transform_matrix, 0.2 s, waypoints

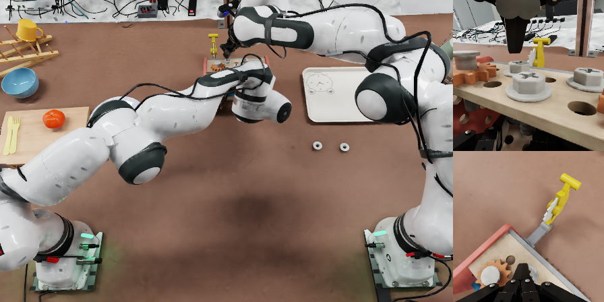R 634 11 176, 10 39 -92, 69 -69 -21, 0. L 604 6 81, 76 49 -43, 47 -87 -15, 32. Camera -188 -2 1049, 44 2 -90, -1 -100 -2
right matrix: 0.718 0.688 0.103 0.634 0.609 -0.693 0.385 0.011 0.336 -0.214 -0.917 0.176; gripper: 0.000
left matrix: 0.449 0.473 0.758 0.604 0.087 -0.868 0.489 0.006 0.889 -0.154 -0.431 0.081; gripper: 0.032

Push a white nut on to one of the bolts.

right matrix: 0.723 0.685 0.093 0.643 0.610 -0.695 0.380 0.014 0.325 -0.219 -0.920 0.181
left gripper: 0.000
